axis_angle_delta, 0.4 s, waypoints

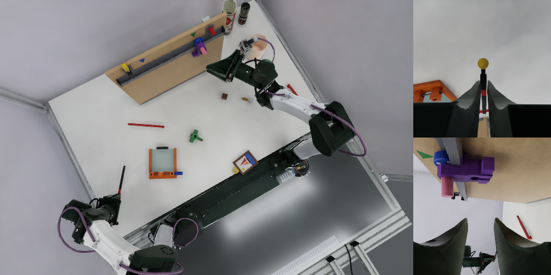R 456 -130 237, 83 55 2, 10 -12 -99, 35. L 216 439 75, 6 6 -100, 61 79 8, 8. Camera 166 55 958, 10 -6 -99, -49 -87 1

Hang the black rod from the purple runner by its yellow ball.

right position: -8.5 6.5 2.1; rotation: -0.65 -0.72 0.23 30.3
left position: 6.6 -3.3 2.8; rotation: 0.25 -0.15 -0.96 30.3; gripper: 0.0
